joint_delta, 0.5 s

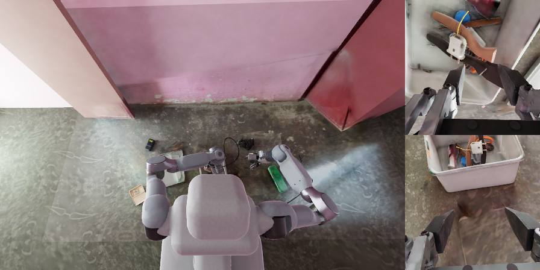R joints -50 33 -4 88 3 -2 -64, 381 -242 190, 5 56 -83, 100 -1 5, 67. L joints 13 -75 60 -82 47 10 83, 385 8 128, 11 16 -98, -43 90 10, 44. Camera -27 28 1550, 42 1 -91, -1 -100 -2

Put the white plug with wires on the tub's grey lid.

R500500500500500500500501 L477336638643549427527499
